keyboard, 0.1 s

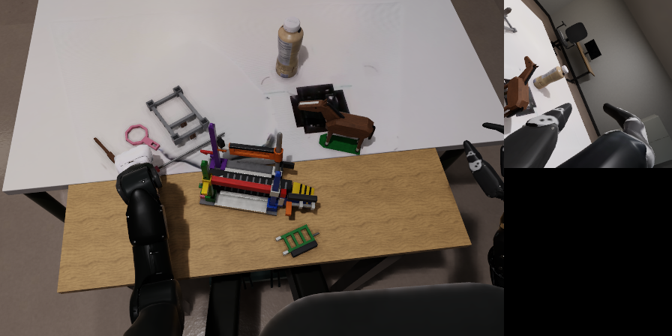R 381 556 339, -59 1 81, 37 -89 28, 35, tips -1 89 172, -2 142 179, -14 100 120, -32 100 120, -50 102 118. L -242 848 416, 18 98 11, -54 0 84, 10, tips -1 105 161, -4 136 172, 7 102 116, 26 106 115, 44 111 111. Camera 872, 0 90 45, 100 0 0

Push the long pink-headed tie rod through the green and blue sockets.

R> z5 L> d1 r3 w1 x10
